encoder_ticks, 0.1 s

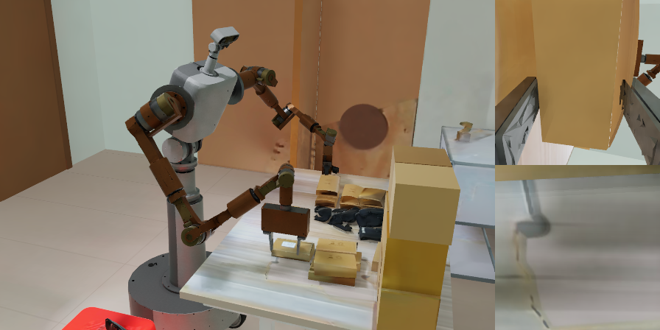R joints 150 -77 -89 -93 20 128 -76, 612 -312 61, 0 0 -100, 99 12 0, 84. L joints 67 48 -68 -91 -137 40 12, 563 328 83, 27 -94 -22, 6 -21 97, 38. Base. Camera 1121 -1678 892, -40 85 -34, 90 43 0
3759,1169,1041,995,2278,3500,1180,84,2806,2591,1276,1015,494,2508,2190,38,0,0,2048

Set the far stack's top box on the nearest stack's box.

3759,1169,1041,995,2278,3500,1180,84,2807,2596,1276,1022,494,2512,2194,37,0,0,2048
